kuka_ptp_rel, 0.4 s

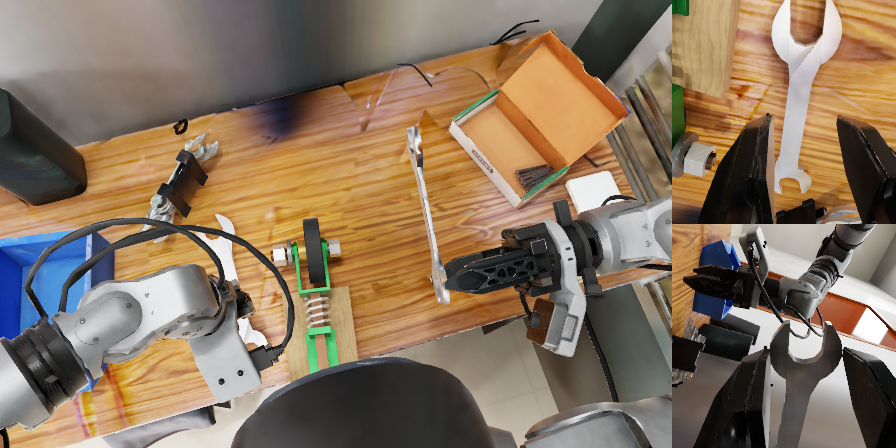R joints -1 -77 -7 -12 -69 -68 -56, 163 -113 211, 2 100 -2, -31 3 95, 39. L joints -96 73 -98 -28 13 -16 -60, 216 107 60, 6 -9 -99, -13 99 -10, 35. Camera 87 15 698, 30 -8 -95, -27 -96 0

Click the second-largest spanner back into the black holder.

R: GRIP(0.0)
L: PTP_REL {A1 0.09, A2 1.42, A3 1.50, A4 4.43, A5 -8.08, A6 6.11, A7 -0.36}
L: GRIP(43.1)
